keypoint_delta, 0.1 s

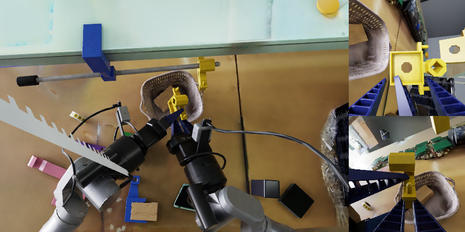R 6 732 179, -35 29 89, 89 39 22, 16. L 2 714 176, 64 36 68, 36 -92 15, 79. Camera 924, 0 97 24, 100 0 0

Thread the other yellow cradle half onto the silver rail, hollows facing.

R500500500514506504486494496 L489493490501500499500500500
